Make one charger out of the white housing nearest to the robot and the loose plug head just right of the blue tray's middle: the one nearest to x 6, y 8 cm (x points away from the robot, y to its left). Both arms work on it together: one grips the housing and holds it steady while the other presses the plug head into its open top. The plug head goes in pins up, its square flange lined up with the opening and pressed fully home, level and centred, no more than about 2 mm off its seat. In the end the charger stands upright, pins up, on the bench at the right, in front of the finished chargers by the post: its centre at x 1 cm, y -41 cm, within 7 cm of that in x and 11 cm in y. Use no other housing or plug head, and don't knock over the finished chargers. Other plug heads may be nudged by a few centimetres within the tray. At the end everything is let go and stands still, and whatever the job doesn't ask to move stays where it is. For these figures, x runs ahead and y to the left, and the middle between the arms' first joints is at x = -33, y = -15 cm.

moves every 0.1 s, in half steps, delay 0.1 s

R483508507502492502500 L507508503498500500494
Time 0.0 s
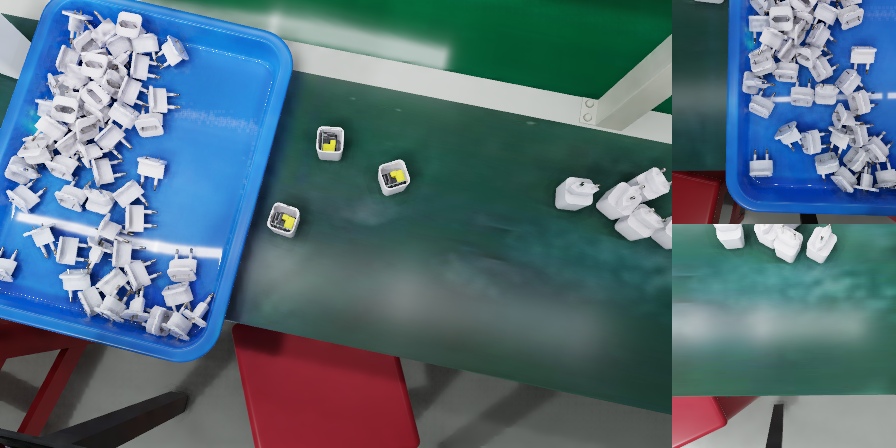C580 R583618242513588546598498478094 L401617283506589546599502484094

R466516515505484503500 L513516506498500500494
R422536531514464508491 L533540512496502499491
R385544548524446510491 L546558520494500499494
R357550561533432514490 L556568526494498499490
R349548573539426515495 L557568534498496498493
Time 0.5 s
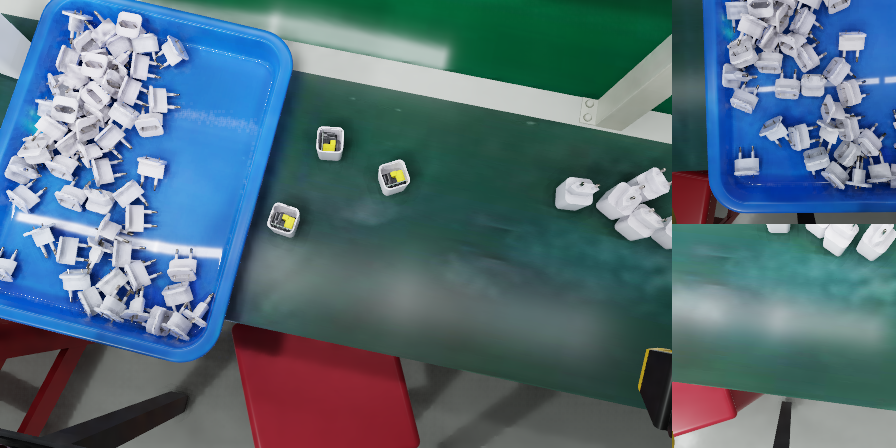C580 R571628244500588548600502496085 L407624283507591540598502480082

R346546582542424519493 L554572539498494498490
R343546586544424520495 L552574541500492498494
R342542589547424522492 L552576541500492500491
R340546589547422524494 L552576541502494500494
R339550587547422524492 L551578541502494500490
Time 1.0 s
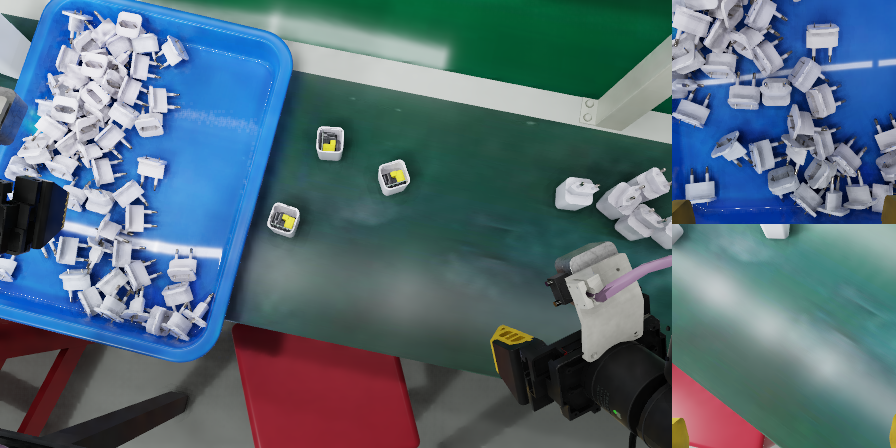C580 R543645254466578552590510543074 L419641287507594534598501478068

R337550584548424526495 L549580542502494500493
R336548580548424528493 L546582540502494500490
R337548577546426530495 L544584539504494501494
R348550569544432530492 L537582536504494501491
R358550559542438529494 L531580535506494499493
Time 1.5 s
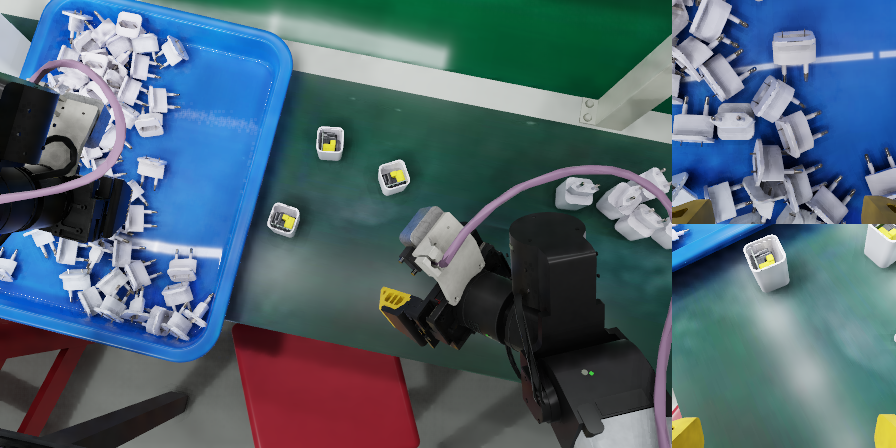C580 R515665267435565540561511579063 L429659291505595530597502477053

R383532550539450525500 L520566533506494499500
R401516547537460524500 L513556528508494499500
R430496538530472521500 L510538522508496499500
R448492528523480516500 L507526517506496499500
R466486516519486513500 L505514515
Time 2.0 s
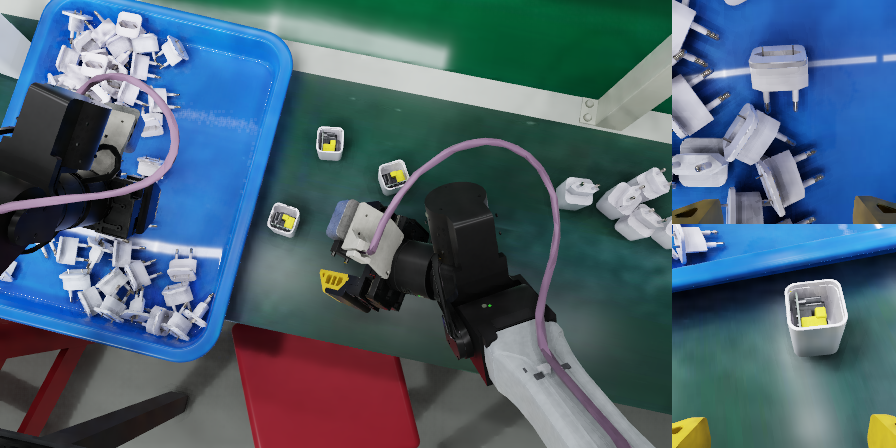C580 R499679275421554530539506592059 L432671294505595531598502478048

R476482511514490510500 L502508510
R479482508510492508500 L501508506
R482486503507492507500 L498506502
R482486501505492505500 L498506502
R482488501505492505500 L498508500
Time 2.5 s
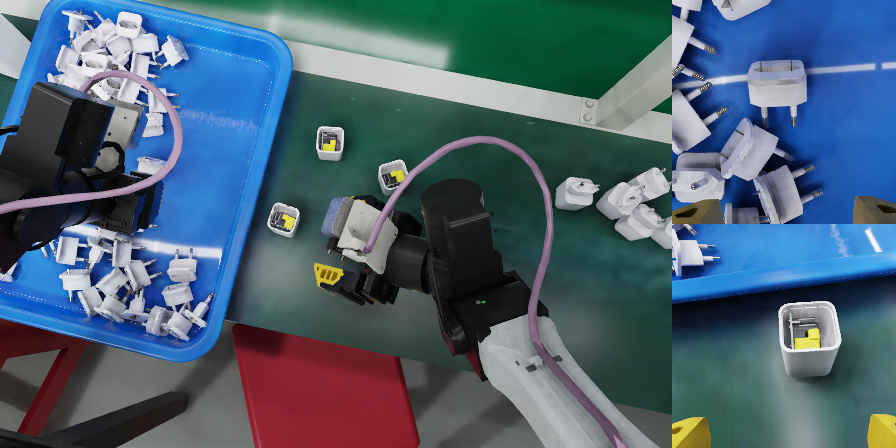C580 R497679276420550531538503593059 L433672295505594533598502479048

R484490501505494505500 L498506500
R490494500503496504500 L500506500
hold
hold
hold
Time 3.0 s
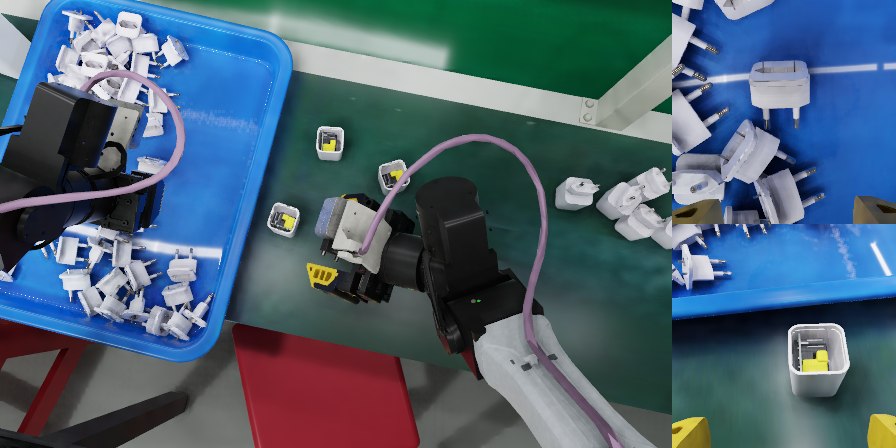C580 R495677277417548530535502594059 L432672296504594533598503480048

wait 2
R496508509499500492500 L503508514
R490516514495500487500 L504516530
R483530519492502477500 L507520546
R485546517486504468500 L511512559
R485560517485504462500 L513500569509500496500
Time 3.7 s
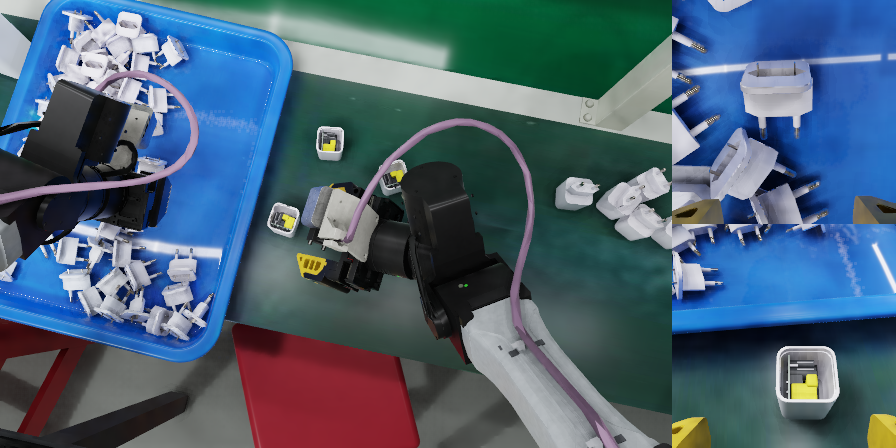C580 R491677280418550528533500595059 L433678297503596529598503480048

R488568514483504463500 L509498572509500496500
R492570510485506466500 L506510554507500497500
R495570505486506470500 L503524536507502497500
R498560502489506476500 L500528522506502497500
R500548502490506481500 L499530514506502497500
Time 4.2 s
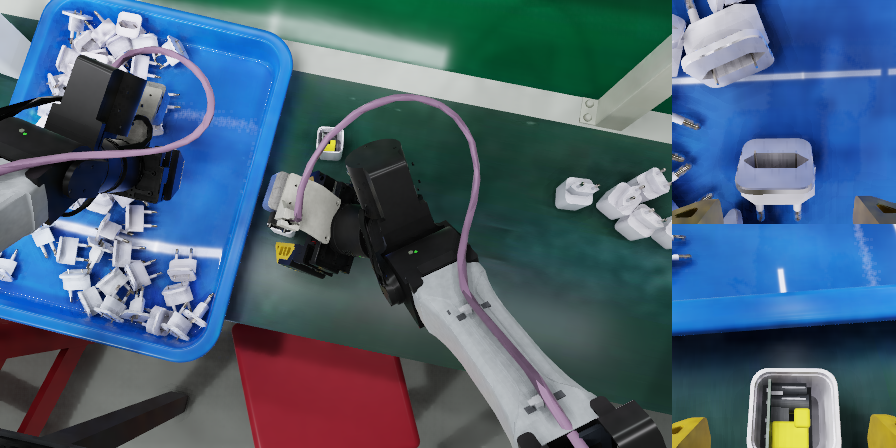C580 R486686284427563525532500595059 L435683305503595531598503481048

R504534501493506487500 L496530511
R506526501496506491500 L496526509
R508520500496506491500 L496514511
R510516500497504493500 L498504511
R510514500497504493500 L498500509
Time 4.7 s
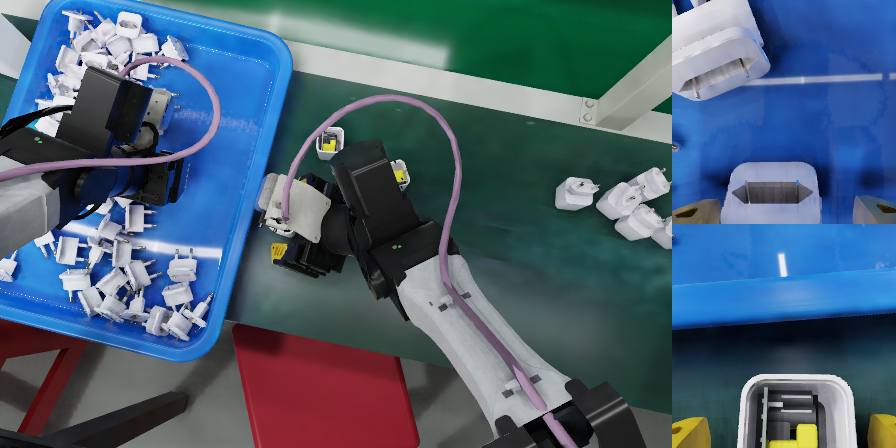C580 R485690284429567524532500595059 L435688306503595532598503481048

R510512500497504493500 L495500507
R510512500497504493500 L495500505
R512514498497504493500 L494500503
R510514498497504494500 L496500503
R507510497497504494500
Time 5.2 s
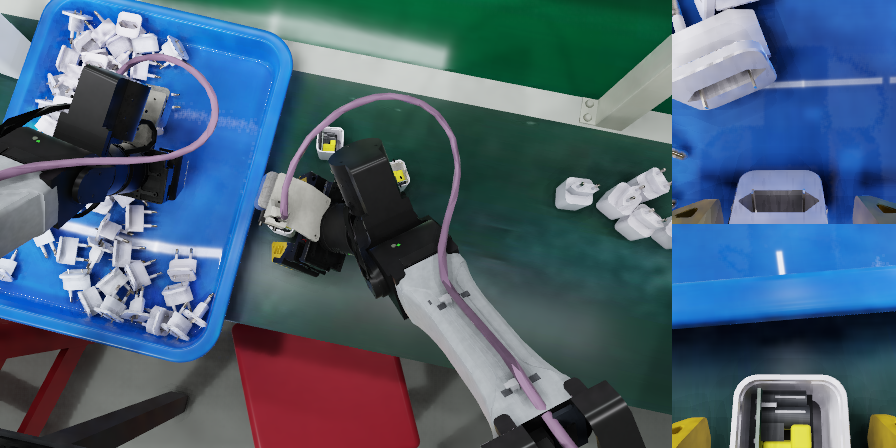C580 R485690284430568524532500595059 L435688307504594533598503482048

R506508497
R504506497
R502502498
hold
hold
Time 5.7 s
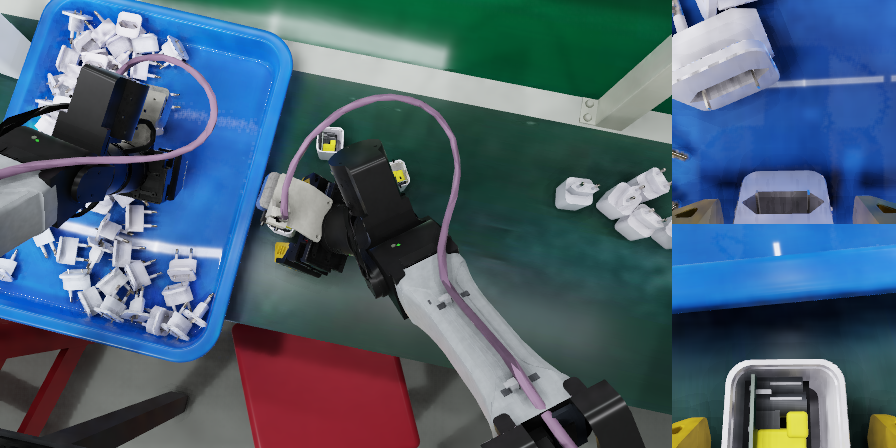C580 R486691284432569525534499594059 L434688307504594533598503481048

L500498502500500500460
L500498502500500500460
L500498500500500500468
L500498500500500500468
L500498502500500500468
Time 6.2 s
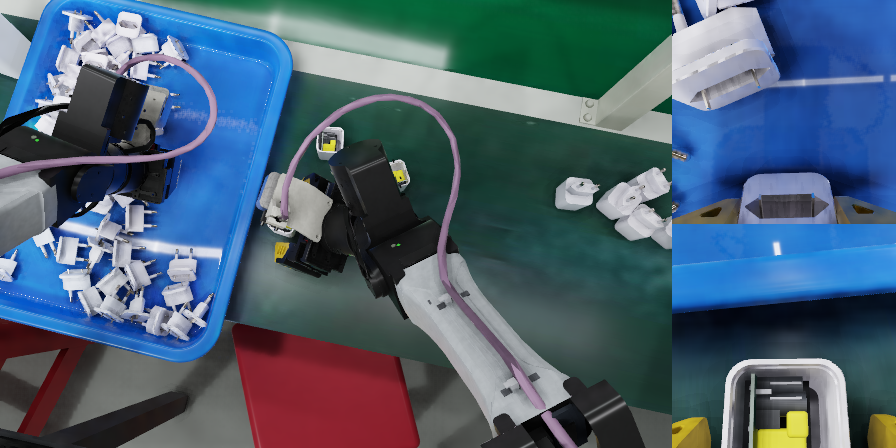C580 R486691284432569525534500594059 L434688307504594533598503481033

L523486502
R500500500 L545474504
L572476505
L588486502
R500502500500500502492 L560506495
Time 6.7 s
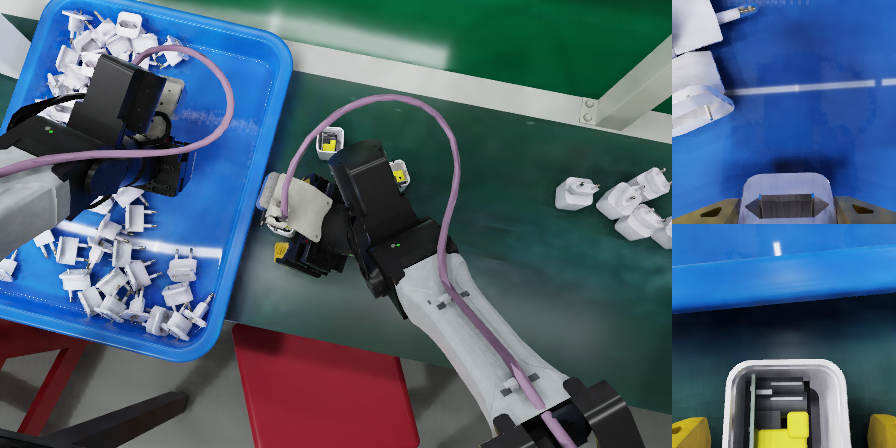C580 R486691284432569525534500594059 L442685309506594534598502478033

R500502500500500502492 L523520492496492503490
R500500500500498500487 L497520493497492505490
R498498502500498502491 L489514496499492504490
R498498502500498502488 L489512496501494504526
R498498502500498502492 L489512498501494504526
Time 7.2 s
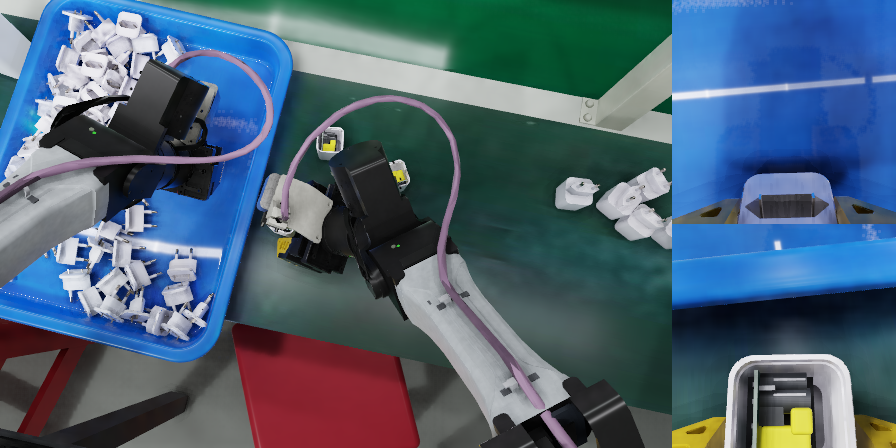C580 R486691284432570524534500594041 L449687308507594532597501477034

R498498502500498502489 L491498496507494503523
R498496502500500502493 L493484493512494500500
R498496502500500502467 L492476491528494497500
R498496502500500502467 L497460494543494492500
R498496502502500502468 L499454504551494488500
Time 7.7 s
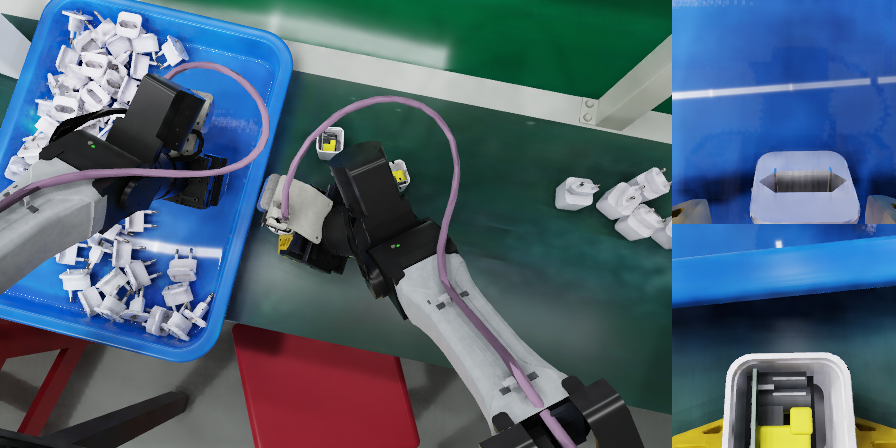C580 R486692284432570524534501594033 L446689305505593535598503479057

R499496504 L506458519553496488500
R499496504 L509466527541496490500
R499496504 L509470525529496493500
R499496504 L510468522521496494500
R500496502 L507470515515496495500
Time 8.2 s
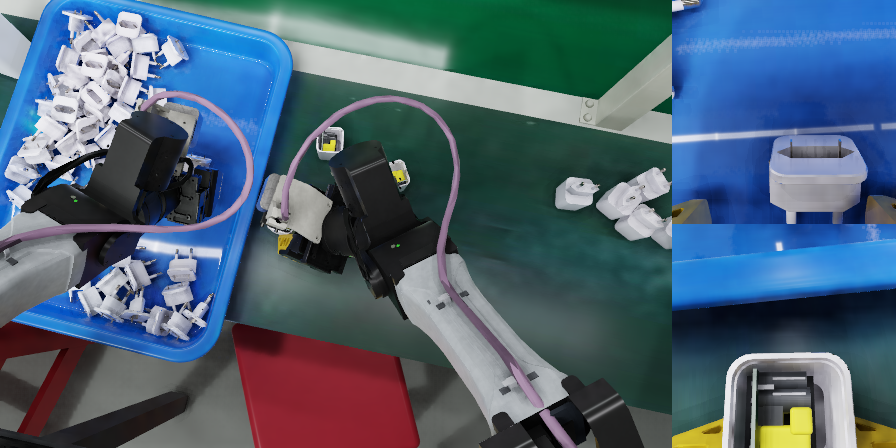C580 R486692284432569524534500594033 L445687306508585552598503480057

L503476507512496498500
L503478504510498498500
L503480504508498499500
L502488502
L500496500
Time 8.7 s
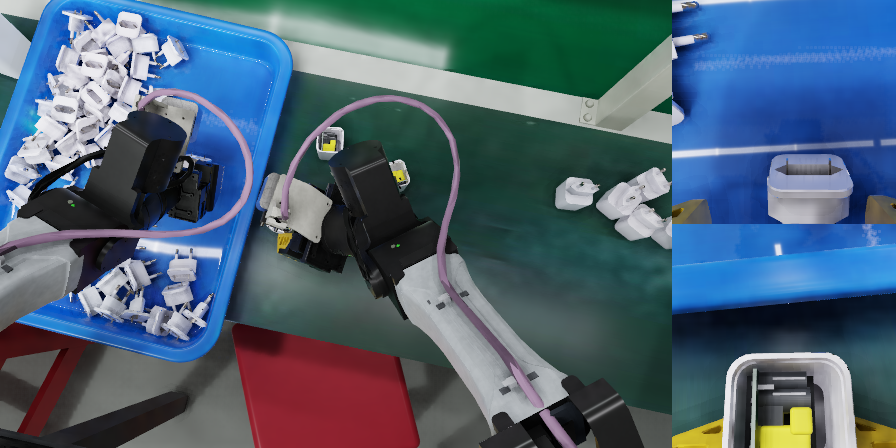C580 R486691284432569524534500594033 L446684307509582556598503480057

hold
hold
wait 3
L510508500500502500500
L520516500500506500500
L518526501
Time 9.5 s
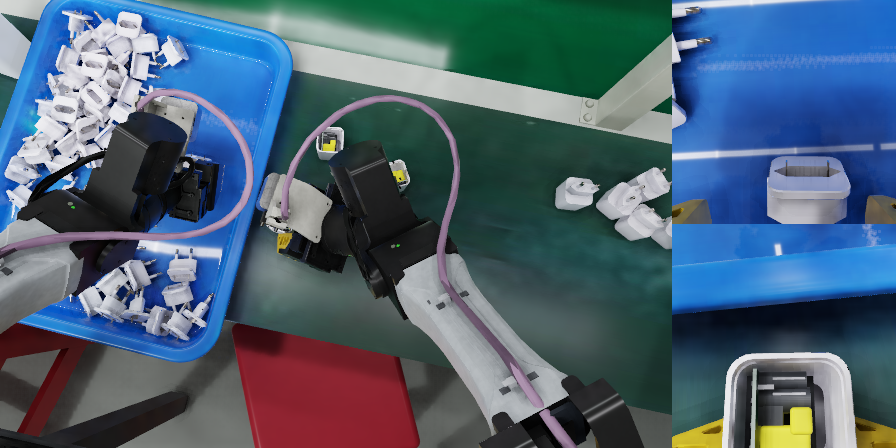C580 R486691284432569524534500594033 L447683307509581557598502481057

L511538502
L502544502
L500546498494500503500
L500534500
L500526500
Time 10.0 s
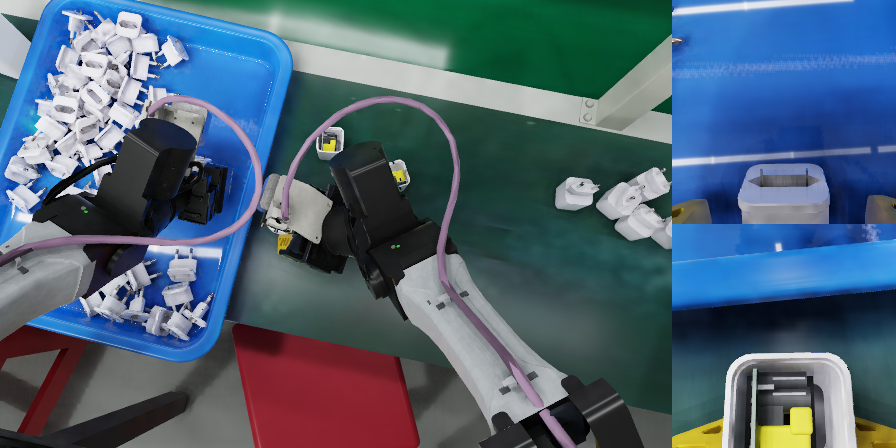C580 R486692284432569524534500594033 L449686307511581558598502479057

L500522500
L498524498
L497524496
L497526496
L497522496
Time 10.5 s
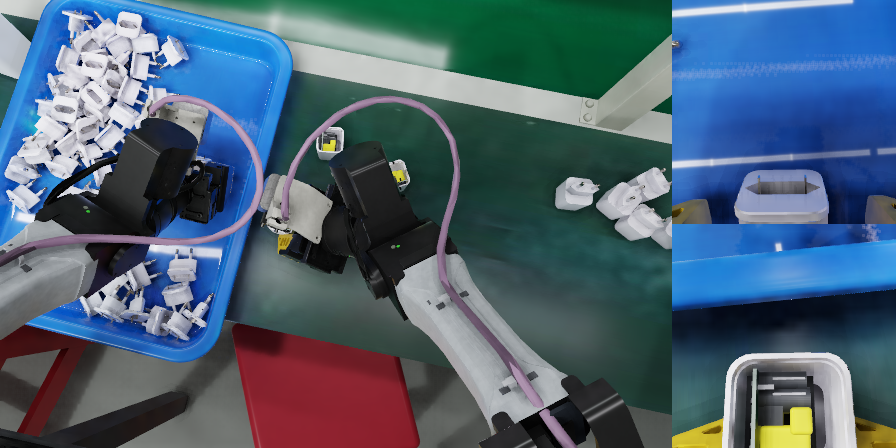C580 R486692284432569524534500594033 L449687308511581558598502479057

L498514498
L500504500
hold
hold
L500500500500500500460
